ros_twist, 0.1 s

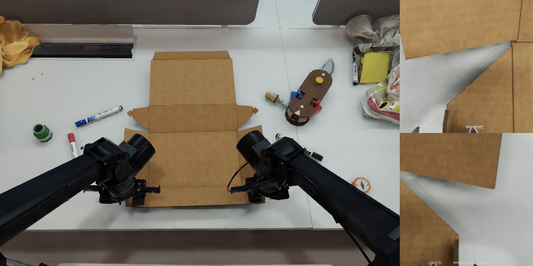R 236 -171 59, 0 -9 -100, 11 -99 9, 21. L 219 171 57, 0 8 -100, 0 -100 -8, 22. Camera -2 -2 848, 46 -1 -89, 1 -100 1

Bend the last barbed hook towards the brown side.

right_twist: {linear: {x: 0.101, y: 0.001, z: 0.064}, angular: {x: 0.32, y: -0.08, z: 0.06}}
right_gripper: {position: 0.032}
left_twist: {linear: {x: 0.100, y: 0.015, z: 0.060}, angular: {x: -0.27, y: -0.13, z: -0.13}}
left_gripper: {position: 0.031}
